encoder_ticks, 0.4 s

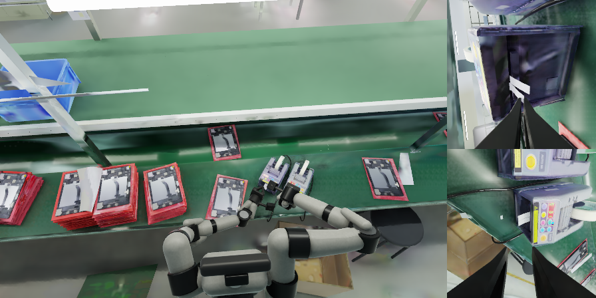R joints -50 83 -67 -134 41 65 8, 353 -328 201, 38 -29 -88, 70 -53 48, 27. L joints -22 1 -78 -75 -55 36 4, 447 -219 97, 76 -58 -30, -23 19 -95, 2. Camera -91 28 1303, 56 -4 -83, -9 -100 -2
1478,2997,1290,523,2513,2792,2136,27,1794,2058,1161,1194,1426,2458,2090,2

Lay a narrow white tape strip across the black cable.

1478,2997,1290,523,2513,2792,2136,27,1790,2135,1138,1088,1417,2492,2078,0
